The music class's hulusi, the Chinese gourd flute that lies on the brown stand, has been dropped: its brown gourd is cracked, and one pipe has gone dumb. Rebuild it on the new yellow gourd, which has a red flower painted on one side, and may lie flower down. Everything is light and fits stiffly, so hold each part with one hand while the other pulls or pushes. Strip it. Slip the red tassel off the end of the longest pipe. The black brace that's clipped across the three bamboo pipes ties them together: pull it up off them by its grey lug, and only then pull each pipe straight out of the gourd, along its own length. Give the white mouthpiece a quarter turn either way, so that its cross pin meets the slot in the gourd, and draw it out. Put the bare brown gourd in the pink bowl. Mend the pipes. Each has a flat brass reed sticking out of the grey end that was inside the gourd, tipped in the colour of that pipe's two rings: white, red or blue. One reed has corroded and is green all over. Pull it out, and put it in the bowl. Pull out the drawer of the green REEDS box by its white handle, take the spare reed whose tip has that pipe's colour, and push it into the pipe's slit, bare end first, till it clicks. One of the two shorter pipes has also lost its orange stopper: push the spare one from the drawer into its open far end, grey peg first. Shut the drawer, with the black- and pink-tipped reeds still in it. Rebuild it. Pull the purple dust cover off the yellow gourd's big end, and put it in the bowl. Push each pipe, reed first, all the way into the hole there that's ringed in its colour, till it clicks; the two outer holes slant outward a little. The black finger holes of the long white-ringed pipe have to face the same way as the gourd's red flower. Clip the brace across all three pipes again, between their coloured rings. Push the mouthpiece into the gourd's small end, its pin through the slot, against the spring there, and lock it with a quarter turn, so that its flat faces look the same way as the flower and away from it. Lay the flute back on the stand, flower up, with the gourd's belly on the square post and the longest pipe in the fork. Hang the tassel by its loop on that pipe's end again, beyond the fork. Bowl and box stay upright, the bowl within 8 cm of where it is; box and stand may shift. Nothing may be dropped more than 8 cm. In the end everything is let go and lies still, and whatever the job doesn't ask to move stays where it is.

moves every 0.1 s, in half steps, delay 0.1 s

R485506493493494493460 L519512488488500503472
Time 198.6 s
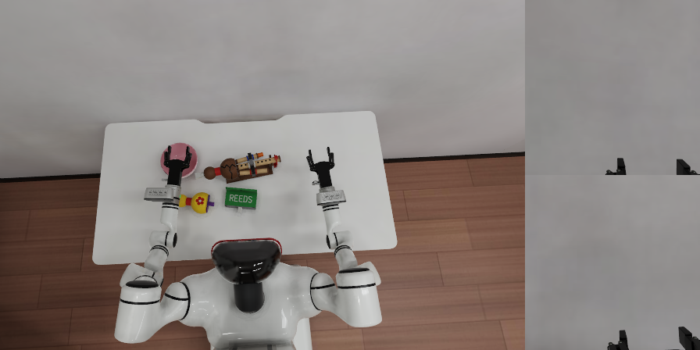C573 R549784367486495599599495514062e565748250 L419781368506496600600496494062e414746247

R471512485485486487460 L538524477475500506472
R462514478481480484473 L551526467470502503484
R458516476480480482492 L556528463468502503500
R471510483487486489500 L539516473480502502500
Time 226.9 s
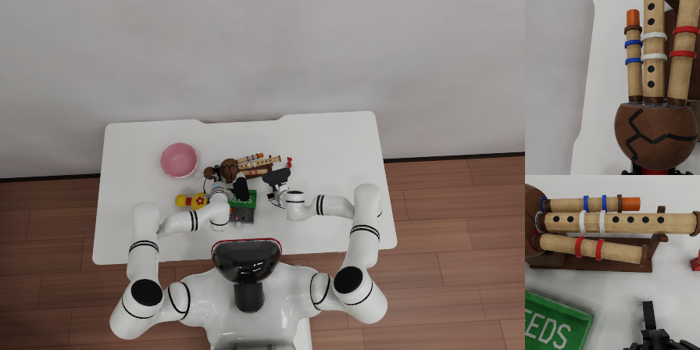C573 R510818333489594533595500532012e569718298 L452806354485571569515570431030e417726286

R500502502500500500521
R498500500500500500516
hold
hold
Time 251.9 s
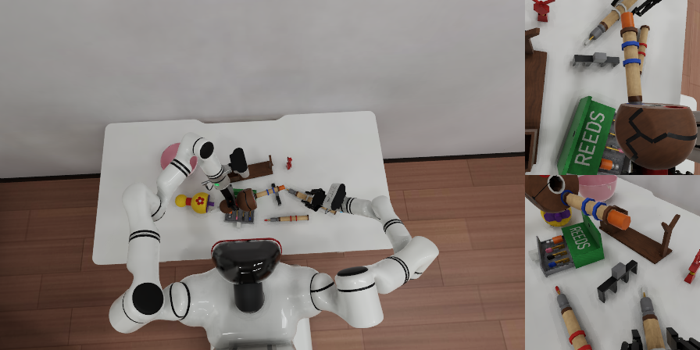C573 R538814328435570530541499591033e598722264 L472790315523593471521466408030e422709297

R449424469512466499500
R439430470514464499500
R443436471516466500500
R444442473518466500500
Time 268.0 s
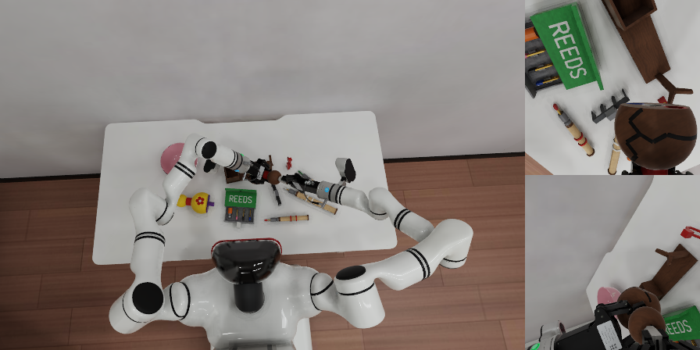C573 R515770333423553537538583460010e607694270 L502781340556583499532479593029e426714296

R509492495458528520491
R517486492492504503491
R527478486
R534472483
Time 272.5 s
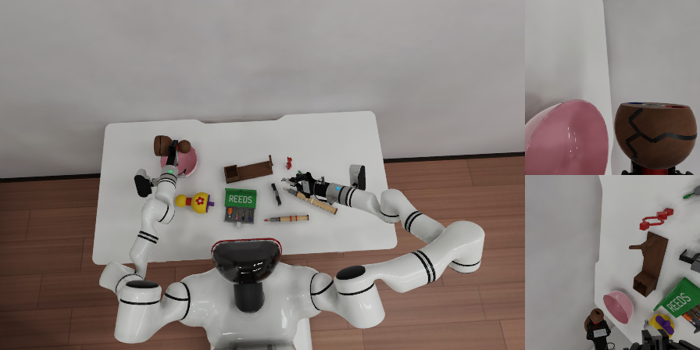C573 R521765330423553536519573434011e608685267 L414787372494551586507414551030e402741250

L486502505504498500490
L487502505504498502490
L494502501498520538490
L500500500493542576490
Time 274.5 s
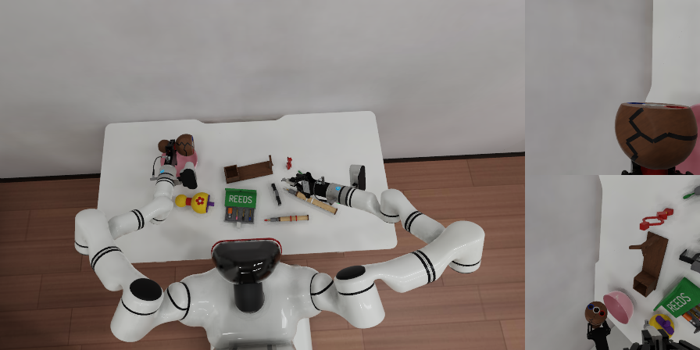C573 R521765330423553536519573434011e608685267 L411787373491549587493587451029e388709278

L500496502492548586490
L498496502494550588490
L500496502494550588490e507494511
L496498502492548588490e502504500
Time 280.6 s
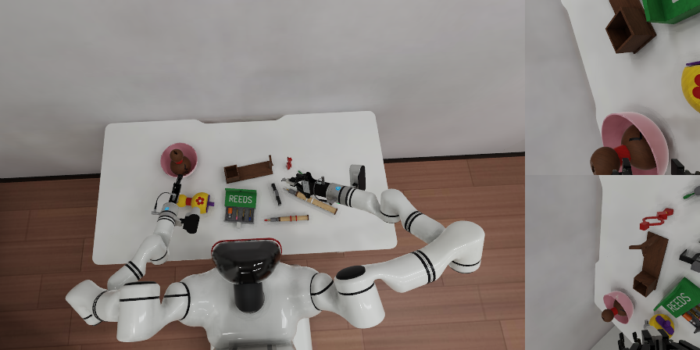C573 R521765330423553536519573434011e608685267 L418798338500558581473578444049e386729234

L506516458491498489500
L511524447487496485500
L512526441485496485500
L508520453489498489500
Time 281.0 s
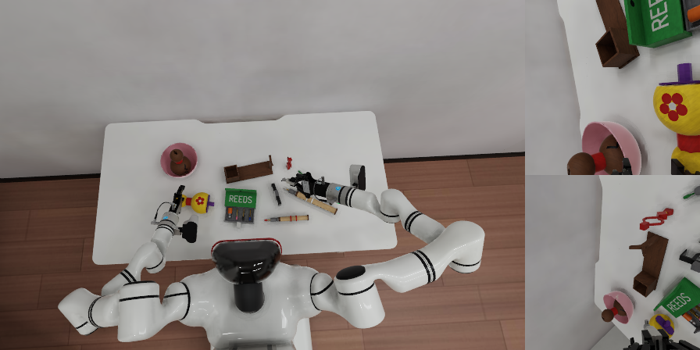C573 R521765330423553536519573434011e608685267 L420802328504564576483576437049e384726229

L507518465491498491500
L505520472493498493500
L504518478494498495500
L502516480
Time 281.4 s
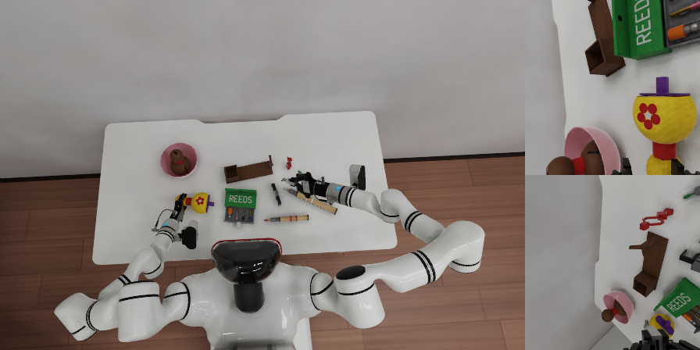C573 R521765330423553536519573434011e608685267 L422805322507568573488573433049e383724226

L502514482496498498500
L501514484496498496500
L501514484496500496500
L501512484496500498500
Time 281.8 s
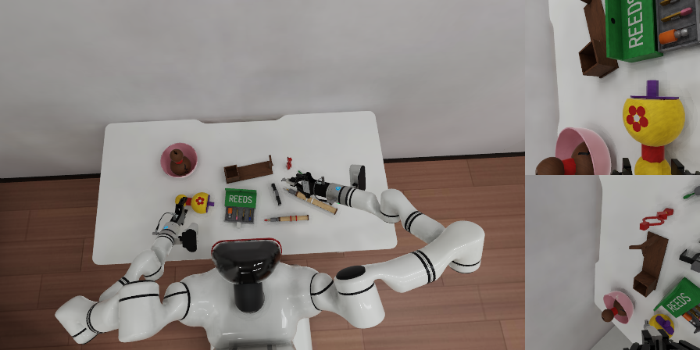C573 R521765330423553536519573434011e608685267 L422807319508569572490572431049e384725224

L499512486496498498500
L499508490
L499506494
L500504496
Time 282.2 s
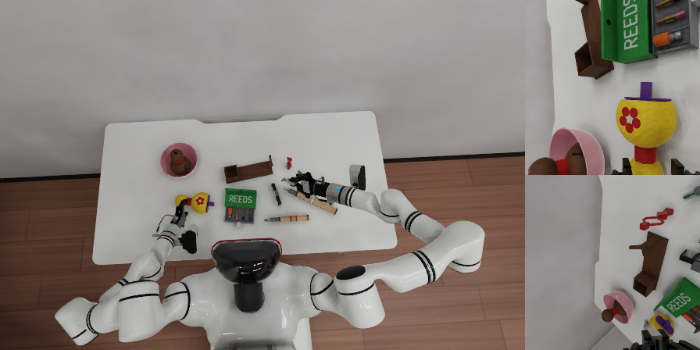C573 R521765330423553536519573434011e608685267 L423809317509570571492571430049e384725223

L500504498
L498504498
L498502496
hold
hold
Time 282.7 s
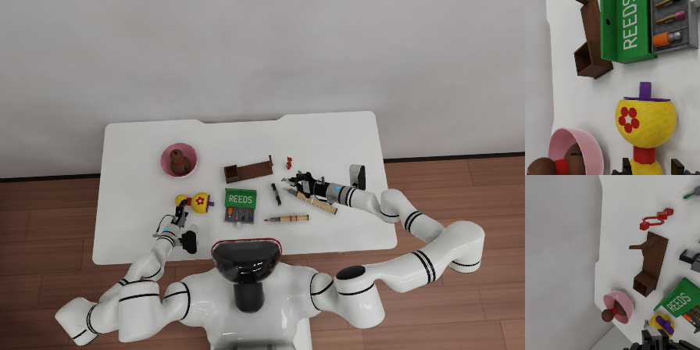C573 R521765330423553536519573434011e608685267 L423809317509570570492571430049e384725224

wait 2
L503514512
L504528522
L504530526
L502524524
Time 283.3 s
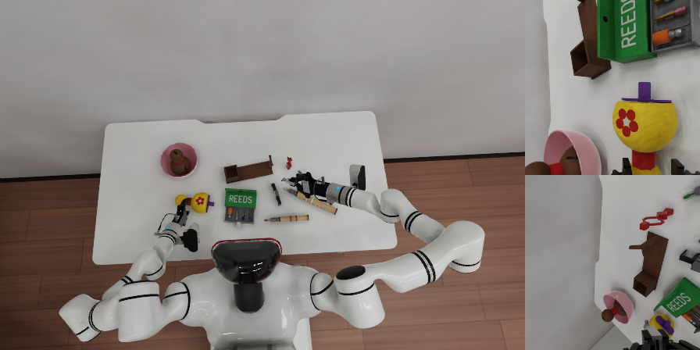C573 R521765330423553536519573434011e608685267 L423813319509571570492571430049e385727226

L502518522
L501510514
L501506512
L501508514
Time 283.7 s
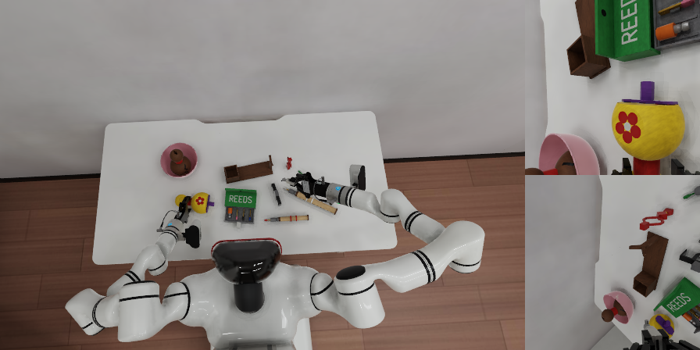C573 R521765330423553536519573434011e608685267 L423816322509571570492571430049e387729229

L501510514
L501510514
L501510514
L501508512
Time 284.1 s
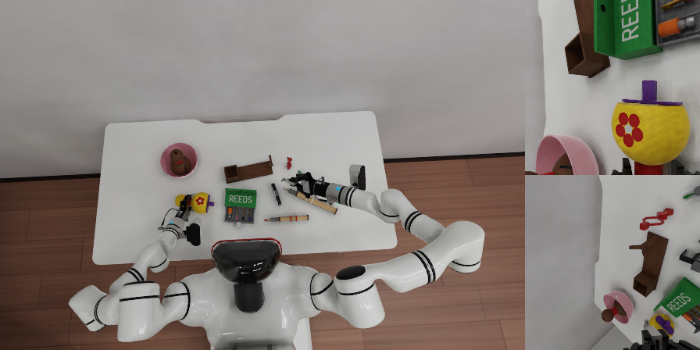C573 R521765330423553536519573434011e608685267 L424818325509571570492571430049e388731231

L499504508
L499500506
L500498504500500500460
L500500504500500500460
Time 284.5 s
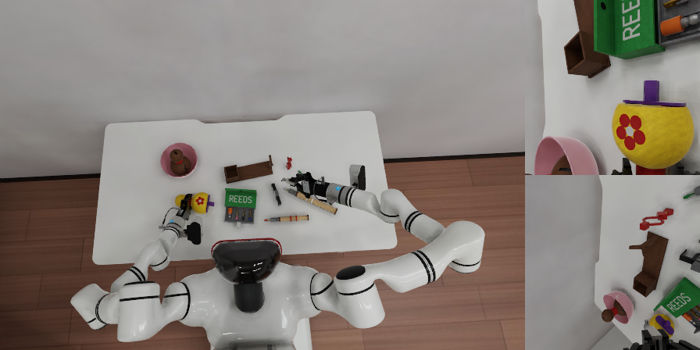C573 R521765330423553536519573434011e608685267 L424819326509571570492571430043e388731232

L498500502500500500464
L498500500500500500470
L498500500500500500470
L498500500500500500470
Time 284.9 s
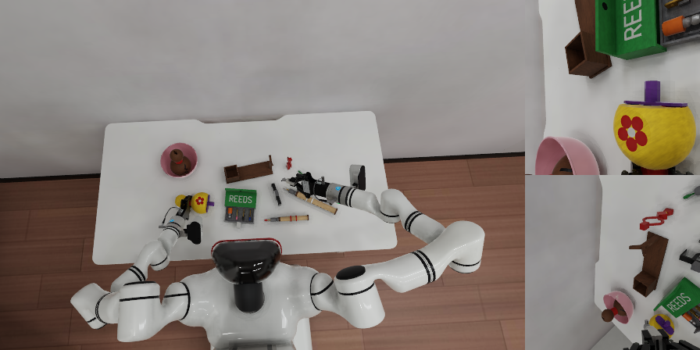C573 R521765330423553536519573434011e608685267 L424819326509571570492571430030e388731232

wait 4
R496500500 L500478500
R492500499502498498491 L500456500
R492500499 L506452503
R496500498 L508460503
L506478501497470470490
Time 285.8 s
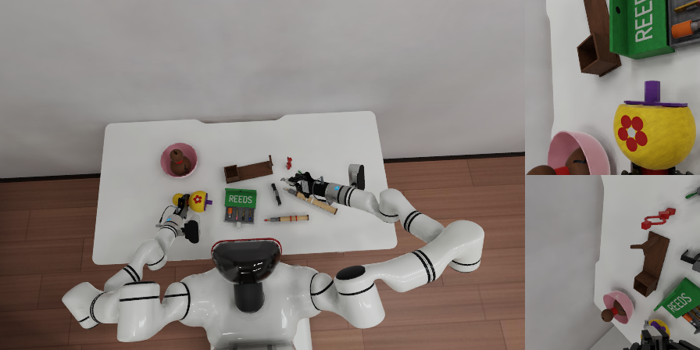C573 R520765330423553536520573435011e608685268 L423812326508571570492571430030e385728232

L506492501494440439490
L506496503492430431490
L506496503492430431490
L506496503493430429490
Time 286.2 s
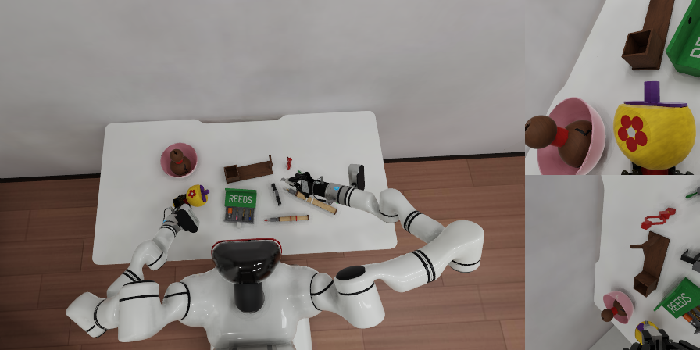C573 R520765330423553536520573435011e608685268 L423810325508571570550558435030e389731226

L506496503493430429490
L502496504492430431490
L502498502492430431490
L502498502492430431490
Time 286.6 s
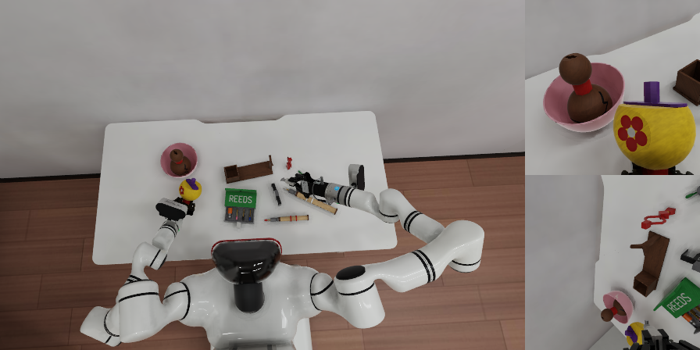C573 R520765330423553536520573435011e608685268 L424810326509571570595514473030e398736219

L502500502492430431490
L502498502492428431490
L500500500492428431490
L502496502493430429490
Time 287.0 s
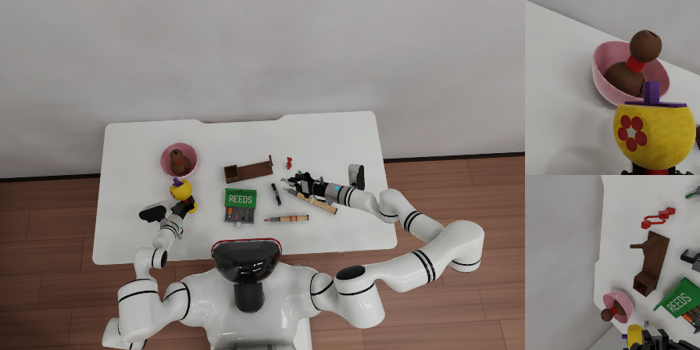C573 R520765330423553536520573435011e608685268 L423810326508571570589464526030e411741215

L502496504493430429490
L529488507486460457490
L559478510482490480490e502516540
L552470519493502491490e473506534
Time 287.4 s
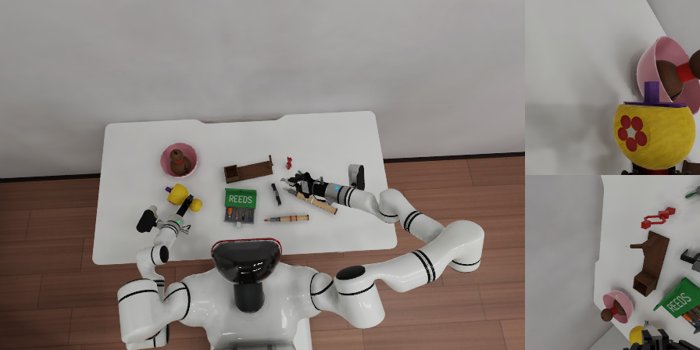C573 R520765330423553536520573435011e608685268 L427810325510575566551439561030e422745217

L551476515490508495490
L559478510483502488490
L574464521485502487490
L545476514491502493490e467500549
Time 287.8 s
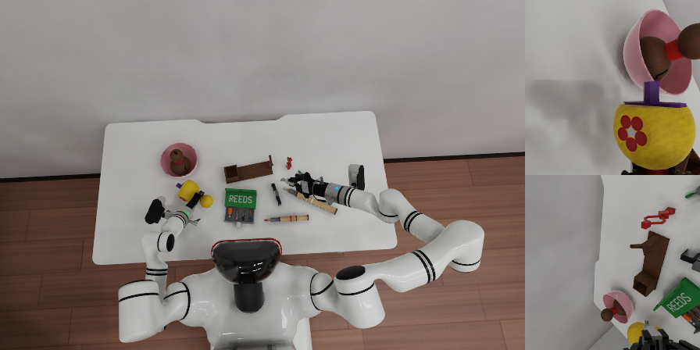C573 R520765330423553536520573435011e608686268 L438806327517580557547443567030e419747226

L545476512491502491490e455496556
L555476509485506491490
L575468515483506486490
L543480512491502493490
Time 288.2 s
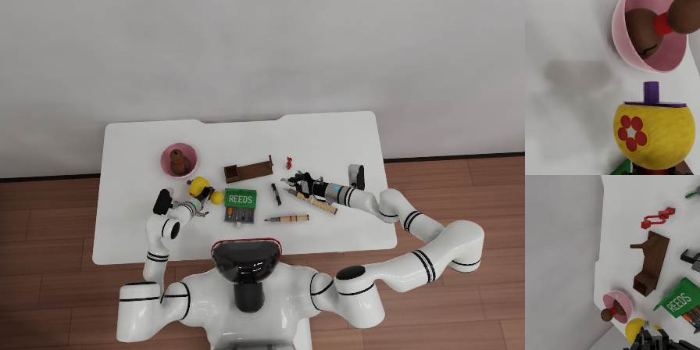C573 R520765330423553536520573435011e608686268 L449801329524584548543446572030e415747239

L545482510491502493490e476486560
L557480509483500488490e472478582
L569472515483506490490
L539482508488504495490
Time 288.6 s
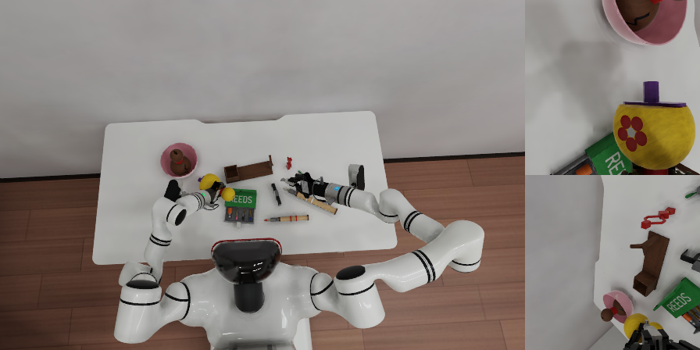C573 R520765330423553536520573435011e608686268 L460797331530587539539451578030e413744253

L543480508489504493490e495480552
L557478509483500488490e498470568
L569472515483504486490
L539484508491502493490
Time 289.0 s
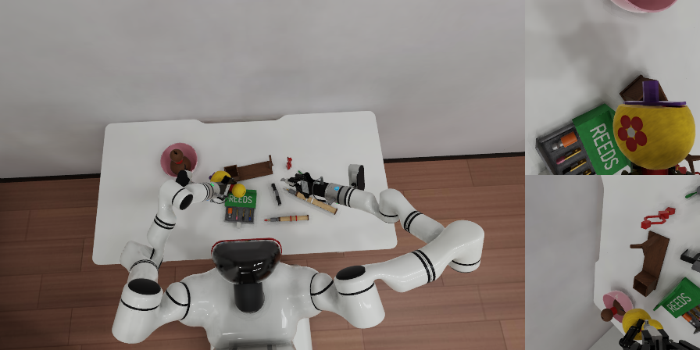C573 R520765330423553536520573435011e608686268 L470793333537588529536457583030e414740266

L539482508489500493490
L558478507483502488490e513466557
L573470513481502486490e516458564
L537484510490502495490
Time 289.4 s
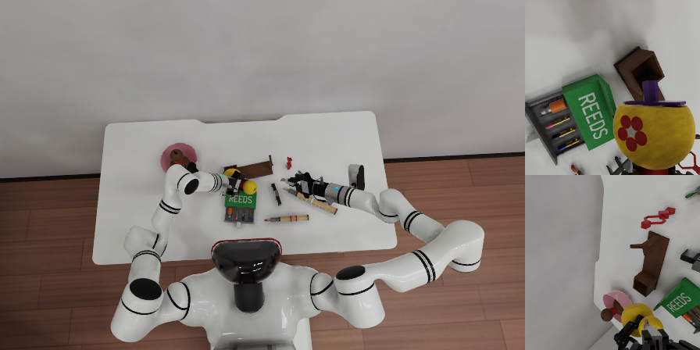C573 R520765330423553536520573435011e608686268 L481788335544588519533464587030e418735276

L541482508491502493490
L551480509485500489490
L559476510485502489490
L548482506487502491490e517466534
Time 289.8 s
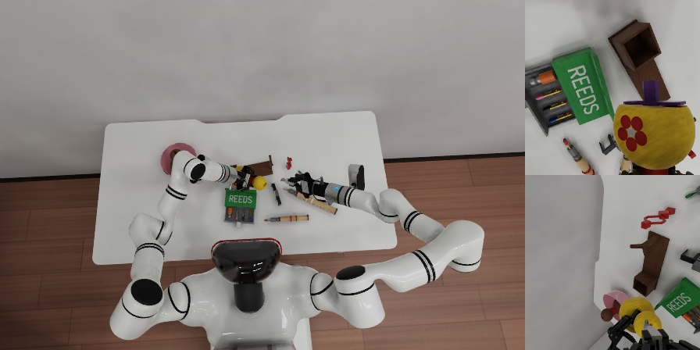C573 R520765330423553536520573435011e608686268 L490785337550586511531471590030e422729284

L540486506491502493490e510470527
L524490506494500495490
L522492504494500495490
L520492504494500495490
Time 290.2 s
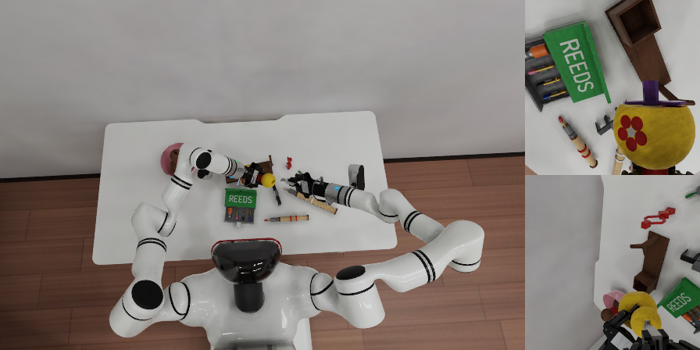C573 R520765330423553536520573435011e608686268 L497782338554584505530476592030e425724289

L520492502
L520492500496502498490
L520492500496502498490e507482513
L518494502496502496490
